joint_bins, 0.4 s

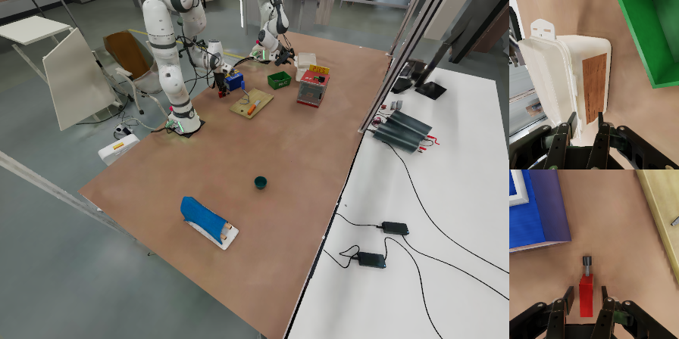R joints 48 7 39 -160 -13 166 38, -5 -147 31, 0 0 -100, 88 -47 0, 45. L joints 34 -17 -92 -158 40 131 -32, 307 378 111, 43 62 -65, -65 -29 -71, 35. Camera 882 -1151 891, -31 49 -81, 86 51 -2

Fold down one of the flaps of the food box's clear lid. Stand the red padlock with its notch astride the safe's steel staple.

129 128 128 129 129 126 129 1 172 110 84 130 121 148 128 102
